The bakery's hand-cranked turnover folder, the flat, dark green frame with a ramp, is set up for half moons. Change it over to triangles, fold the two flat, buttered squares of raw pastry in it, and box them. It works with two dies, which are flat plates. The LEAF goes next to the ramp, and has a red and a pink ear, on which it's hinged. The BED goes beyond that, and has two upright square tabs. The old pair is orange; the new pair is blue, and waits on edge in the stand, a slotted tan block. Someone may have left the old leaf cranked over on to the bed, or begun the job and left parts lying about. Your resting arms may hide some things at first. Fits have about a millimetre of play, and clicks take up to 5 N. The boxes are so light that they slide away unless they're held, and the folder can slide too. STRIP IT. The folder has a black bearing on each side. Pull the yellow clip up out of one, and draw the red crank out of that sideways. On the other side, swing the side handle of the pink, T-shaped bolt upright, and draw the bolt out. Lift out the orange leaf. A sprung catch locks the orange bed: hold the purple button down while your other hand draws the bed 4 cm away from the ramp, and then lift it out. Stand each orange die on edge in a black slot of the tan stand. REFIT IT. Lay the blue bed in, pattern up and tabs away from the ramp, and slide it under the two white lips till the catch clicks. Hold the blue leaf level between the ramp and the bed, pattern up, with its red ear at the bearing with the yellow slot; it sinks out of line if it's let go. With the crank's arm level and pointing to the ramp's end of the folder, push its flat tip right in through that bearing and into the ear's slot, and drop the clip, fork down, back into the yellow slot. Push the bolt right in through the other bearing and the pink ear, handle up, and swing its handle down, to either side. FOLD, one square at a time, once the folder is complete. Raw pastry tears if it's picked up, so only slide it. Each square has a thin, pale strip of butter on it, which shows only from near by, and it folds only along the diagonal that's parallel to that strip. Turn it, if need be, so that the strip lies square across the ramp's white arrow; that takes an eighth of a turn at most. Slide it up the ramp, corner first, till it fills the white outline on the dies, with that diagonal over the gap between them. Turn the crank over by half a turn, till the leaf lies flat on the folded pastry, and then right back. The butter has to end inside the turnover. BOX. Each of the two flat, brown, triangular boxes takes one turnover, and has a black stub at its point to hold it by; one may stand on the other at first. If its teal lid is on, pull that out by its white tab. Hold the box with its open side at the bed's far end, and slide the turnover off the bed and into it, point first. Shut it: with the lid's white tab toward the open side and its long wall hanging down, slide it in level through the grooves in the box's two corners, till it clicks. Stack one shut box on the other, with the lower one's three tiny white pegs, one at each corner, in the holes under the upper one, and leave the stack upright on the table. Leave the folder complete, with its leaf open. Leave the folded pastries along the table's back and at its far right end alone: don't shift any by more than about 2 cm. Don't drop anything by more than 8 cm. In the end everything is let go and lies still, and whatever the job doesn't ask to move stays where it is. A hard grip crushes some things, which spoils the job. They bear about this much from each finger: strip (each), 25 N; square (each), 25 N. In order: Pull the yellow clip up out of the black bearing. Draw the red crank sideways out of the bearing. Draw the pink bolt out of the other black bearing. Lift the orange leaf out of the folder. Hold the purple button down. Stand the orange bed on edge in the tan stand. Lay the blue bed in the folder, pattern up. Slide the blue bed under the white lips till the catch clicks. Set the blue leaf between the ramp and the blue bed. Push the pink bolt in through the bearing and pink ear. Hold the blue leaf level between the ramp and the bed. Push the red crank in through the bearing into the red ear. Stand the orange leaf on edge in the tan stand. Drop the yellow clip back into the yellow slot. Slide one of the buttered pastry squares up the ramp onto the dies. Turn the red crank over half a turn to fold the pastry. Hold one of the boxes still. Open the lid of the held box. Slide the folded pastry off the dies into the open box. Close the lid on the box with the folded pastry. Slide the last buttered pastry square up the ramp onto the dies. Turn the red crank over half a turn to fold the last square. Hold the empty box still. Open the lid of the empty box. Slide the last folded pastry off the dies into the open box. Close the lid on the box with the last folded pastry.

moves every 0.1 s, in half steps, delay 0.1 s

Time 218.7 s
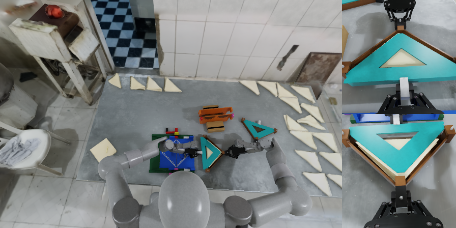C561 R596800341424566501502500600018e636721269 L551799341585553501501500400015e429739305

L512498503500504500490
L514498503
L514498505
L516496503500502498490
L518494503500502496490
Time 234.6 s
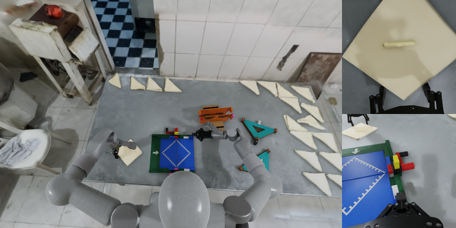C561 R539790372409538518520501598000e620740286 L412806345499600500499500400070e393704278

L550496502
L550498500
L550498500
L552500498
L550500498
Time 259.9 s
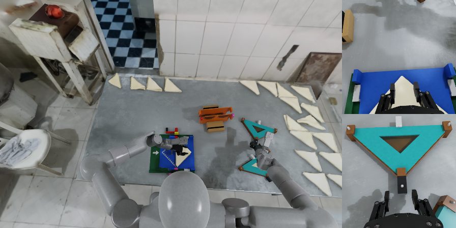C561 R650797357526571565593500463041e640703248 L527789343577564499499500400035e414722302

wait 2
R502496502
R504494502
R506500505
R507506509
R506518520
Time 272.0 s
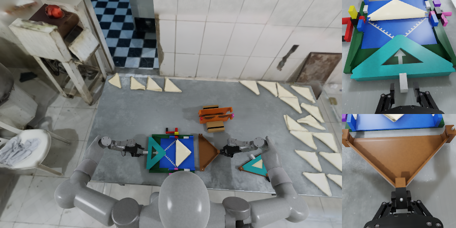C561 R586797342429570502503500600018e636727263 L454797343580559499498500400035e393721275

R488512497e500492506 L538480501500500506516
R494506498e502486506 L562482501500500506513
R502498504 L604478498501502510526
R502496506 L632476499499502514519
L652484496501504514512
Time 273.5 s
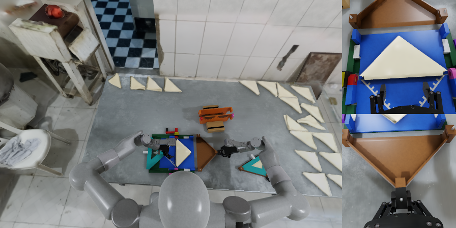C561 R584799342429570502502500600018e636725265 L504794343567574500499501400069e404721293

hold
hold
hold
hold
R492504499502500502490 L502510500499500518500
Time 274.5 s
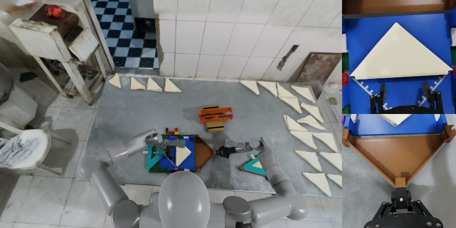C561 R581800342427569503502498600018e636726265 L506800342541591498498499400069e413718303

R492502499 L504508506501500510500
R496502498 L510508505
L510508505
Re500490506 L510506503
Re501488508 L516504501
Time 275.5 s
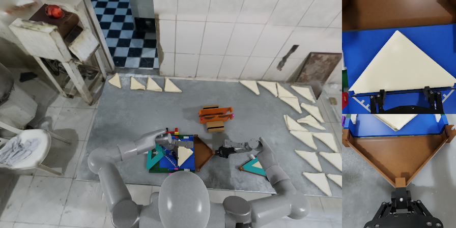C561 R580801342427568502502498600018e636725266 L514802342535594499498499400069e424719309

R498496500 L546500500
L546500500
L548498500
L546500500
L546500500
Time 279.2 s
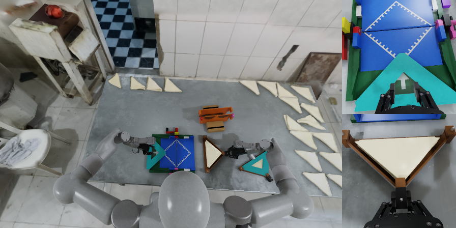C561 R595799340426567502502500600018e637721267 L468791344564577498497501400036e394714279

L410530503499498492500
L446522500
L466516499500498496500
L488506499
L494504496
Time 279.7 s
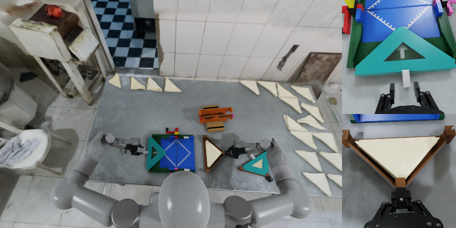C561 R595799340426568502502500600018e637720267 L452796344568573500498501400036e392716275

hold
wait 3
L500506494
L499510490498500500500
L503512492
L506512496
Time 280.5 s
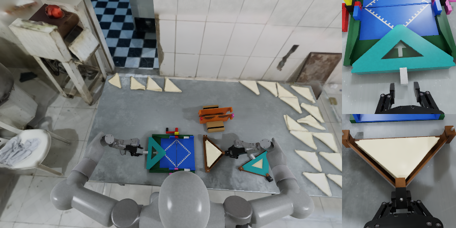C561 R596799341426568502502500600018e637720267 L452797343569573499498500400036e391716274

L520520498
L532528499
L532524497
L522520496
L512512499
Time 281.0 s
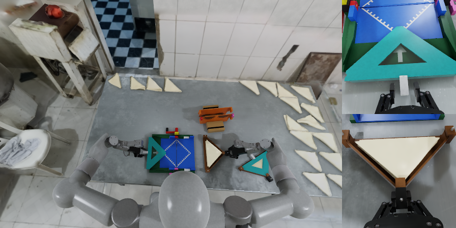C561 R596799341426568502502500600018e637720267 L457802343569573499499500400036e392718276

L504506500
L500502500500500500469
L500502500500500500469
L500500500500500500480
L500500502500500502492
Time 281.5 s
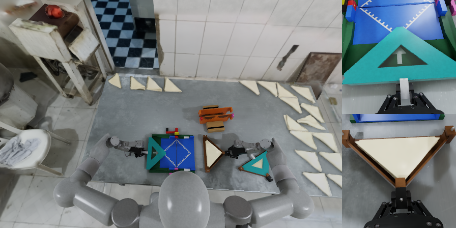C561 R596799341426568502502500600018e637720267 L458803342569573499498500400014e393718277

L500500502500500500491
L500500500500500500491
hold
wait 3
L500482500
L500464500
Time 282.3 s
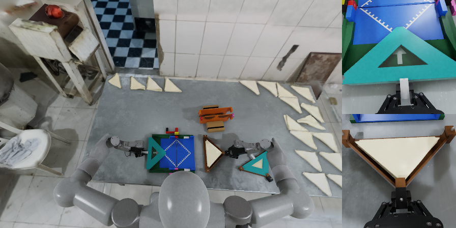C561 R596799341426568502502500600018e637720267 L458802342569573499498500400014e393718276

L504454504
L512452505
L530450504
L544446502
L580438501502500496490
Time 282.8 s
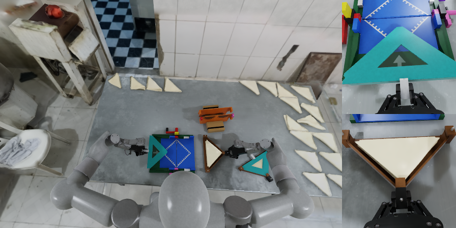C561 R596799341426568502502500600018e637720267 L462792342568573498499499400014e392715275

L609434503502498494490
L634454499
L642478498502502496490
L648490494
L648492494502502496490
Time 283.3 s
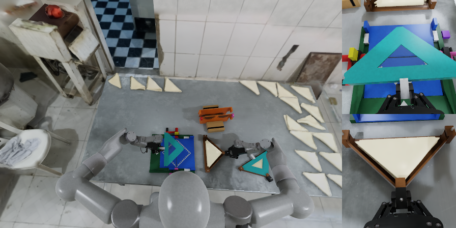C561 R596799341426568502502500600018e637720267 L491783343570571501501500400014e397715284

L648494492500502494490e558538568
L648496492e568544567
L646506494500500494490
L644518494
L620544492500500496490
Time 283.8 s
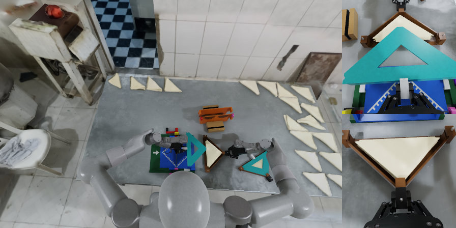C561 R596799341426568502502500600018e637720267 L527783343573569502501501400014e413724300

L600562494
L564564497498500496490
L542552495
L518538501
L512528499
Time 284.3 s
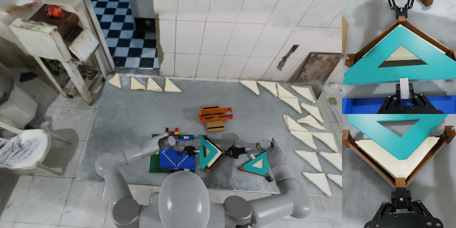C561 R596799341426568502502500600018e637720267 L546796342574567501501500400014e427733307

L504514502
L502504500
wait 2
L504502500
L506504500500500502490
L510504499
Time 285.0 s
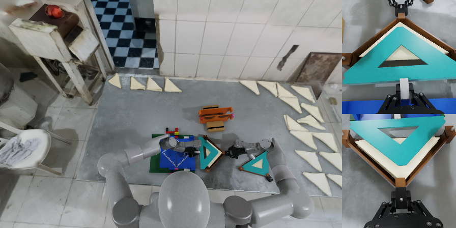C561 R596799341426568502502500600018e637720267 L547798342574567501501500400014e429735307

L510502501
L510500501
L510500501
L510498501
L510498501
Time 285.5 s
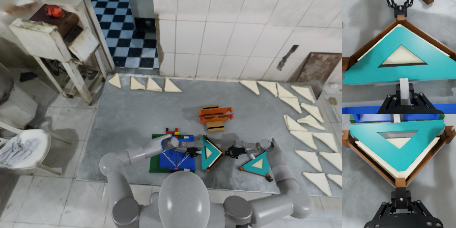C561 R596799341426568502502500600018e637720267 L549799342574567501501500400014e431735308

L508498497
L505498494
L508498495500502498490
L510500499500506498490
L512500501
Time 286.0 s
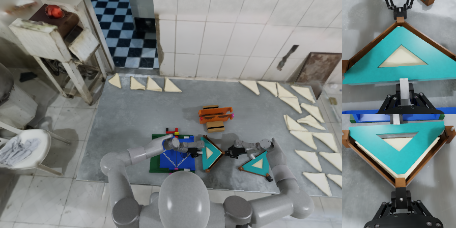C561 R596799341426568502502500600018e637720267 L551799341574567500500501400015e432735308

L512500501
L514498501
L516498503500502500490
L516496503500504498490
L518494501
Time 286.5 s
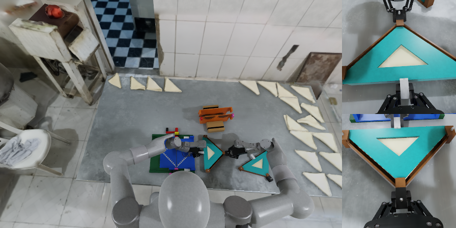C561 R596799341427568502503500600018e637720267 L554799342574567499498500400015e436735310

L514494499
R494498500 L518490499500502496490
R494498500 L522488498500504494490
R492498501 L520488498500504494490
R490498499 L522488496
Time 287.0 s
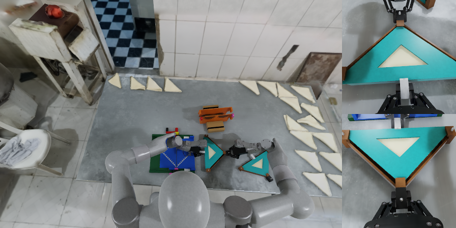C561 R597799341427568503504500600018e637720266 L556799342575566498497500400015e438736310

R494500498 L520490498
L514492499
R496500498 L512490499
R494498498 L510490499
R494498498 L510490499
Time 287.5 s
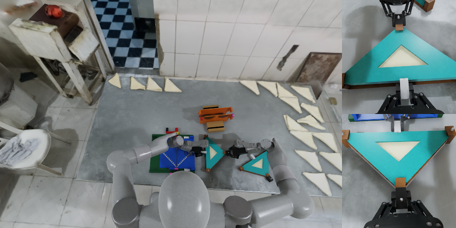C561 R597799341427568503503500600018e637720267 L558799342575566497496500400014e439736311

R494500498 L510490499
R494500498 L510490499
R494498498 L510490499
R494498498 L508490499
R494500498 L504490498
R494500498 L500490496
R494500498 L496490496
L496490494
L500492496
L504494498
L504494498500502498522
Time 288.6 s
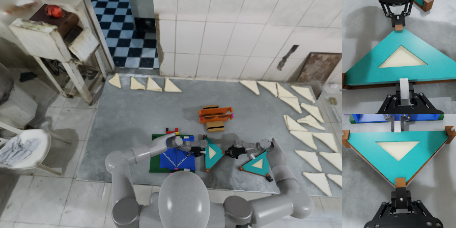C561 R596799341426567502502499600018e637720267 L556799342575566497496500400014e438736310

L504494498500502498522
L502496500500500498518
hold
hold
hold
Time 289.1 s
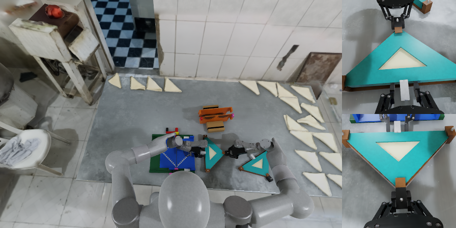C561 R596799341426568502502500600018e637720267 L557798341576565497495500400035e437735310

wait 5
L482488499
L464476501
L442470505
L432468506
R515490493500508502490 L404472506500498504500
R533480483500516502490 L384474505
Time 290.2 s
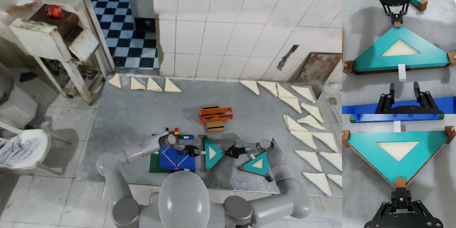C561 R596799340426567503503500600018e637719265 L544792341576565496495500400035e426731307

R569462462500534500490 L362476507500498506500
R592448448500546500490 L354476506502498506500
R617448432498554498490 L350474506502498506500
R620454426498556498490 L352476506500498506500
R628472421496558496490 L352476508500496506500e436476425
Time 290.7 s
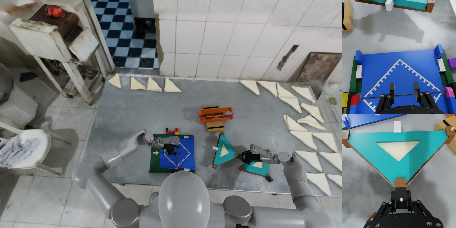C561 R616788331431566529538499592018e640705246 L510785342574568497496500400035e405722293

R630488421498560498490 L350476506500496506500e444480422
R626508422498560498490 L374478504500496504500
R624524422498558498490 L394484507500496506500
R599526438498546500490 L432488508
R578522449498536500490 L460492507
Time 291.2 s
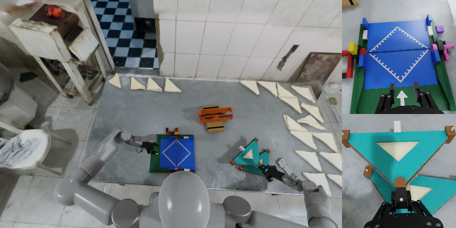C561 R647787313454566559579499561018e636690230 L479780343571571498498500400035e393717278

R546514472500522500490 L482496503
R529508482498514500490 L490498503
R512502495e501492508 L496500502
R504500500e501494508
hold
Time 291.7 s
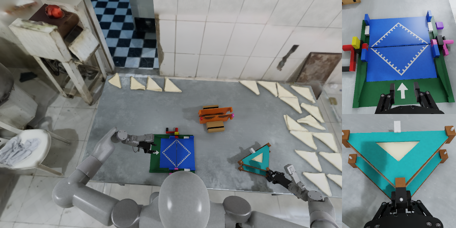C561 R656790308464567565587500548018e636689229 L476780343571571499499500400035e392716276

hold
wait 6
R507502487
R516506475502498500490
R520508470
R516508475
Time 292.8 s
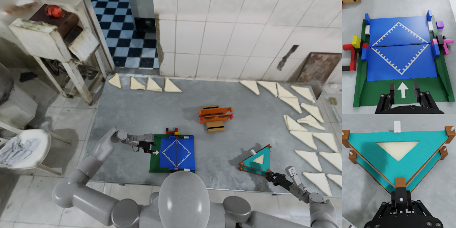C561 R658791305463567565587500549018e636689230 L475780343570571499499500400035e392716276

R511506483
R509508487
R505504494
R502502496
hold
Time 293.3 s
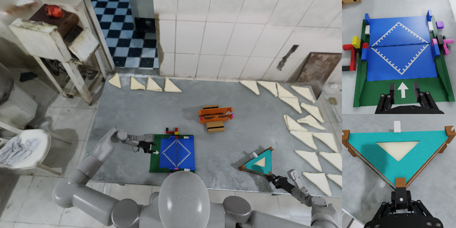C561 R660792302463567565587500549018e636690230 L475780343570571499499500400035e392716276

hold
R500502498
R502506498
R500508500
R500508500500498502490
R502508500
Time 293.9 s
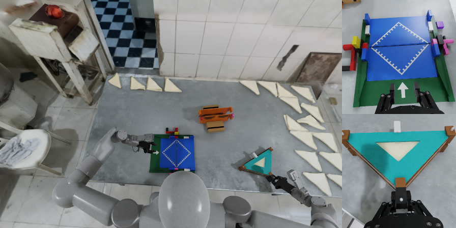C561 R660793301463566565587500550018e636691231 L475780343570571499499500400035e392716276

R502510500
R500510500
R500510500
R500500500
R500500500500500500490
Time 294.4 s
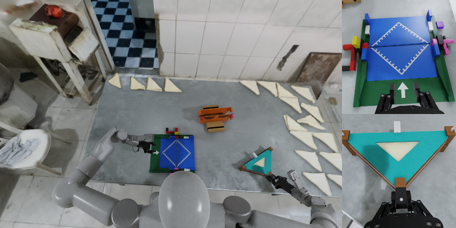C561 R660794302462566565587500550018e637692232 L475780343570571499499500400035e392716276

hold
hold
hold
hold
R500502500500500500525
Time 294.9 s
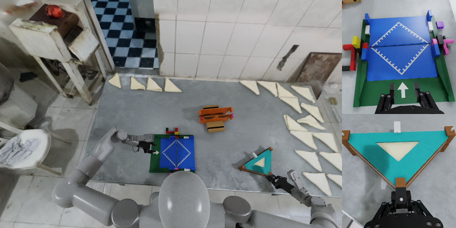C561 R660794302462566565587500550018e637692232 L475780343570571499499500400035e392716276

R500502500500500500525
R500500500500500500520
R502500500500500500505
hold
hold
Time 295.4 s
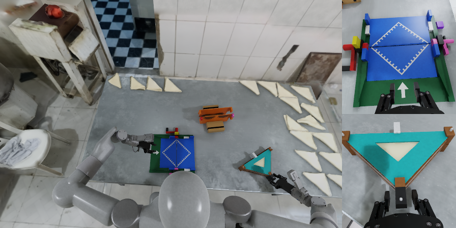C561 R660794302462566565587500550041e637692232 L475780343570571499499500400035e392716276

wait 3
R505488488
R514476475
R523464468
R523458466
R520448474
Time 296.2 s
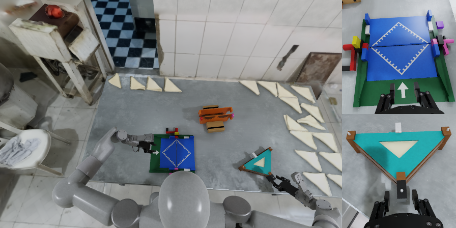C561 R662789297461565565586501551041e636690230 L475780343570571499499500400035e392716276

R517440483
R509452491
R505468494e492474501
R502484498e497482508
R500498494
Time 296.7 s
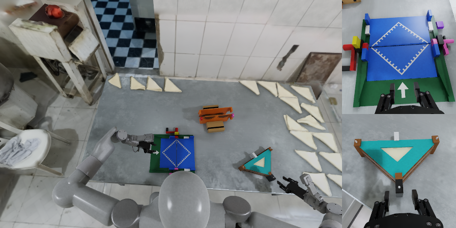C561 R665779294462565566587500550041e633685226 L475780343570571499499500400035e392716276

hold
hold
hold
hold
hold
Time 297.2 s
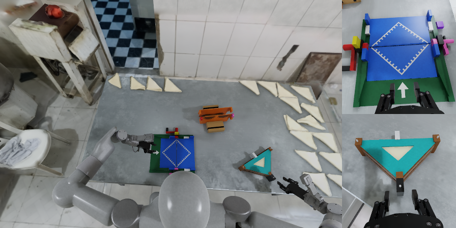C561 R665779294462565565587500550041e633684227 L475780343570571499499500400035e392716276

hold
hold
hold
hold
hold
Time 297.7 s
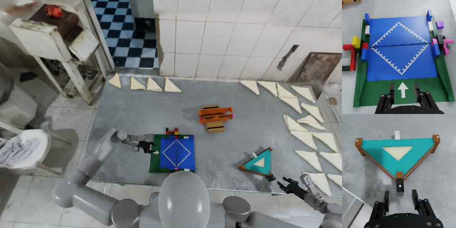C561 R665778294462565565587500550041e633684227 L475780343570571499499500400035e392716276

hold
hold
hold
hold
hold
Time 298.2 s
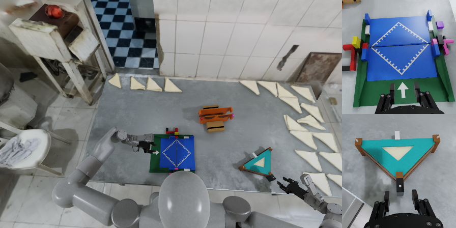C561 R665778294462565565587500550041e633684227 L475780343570571499499500400035e392716276

done
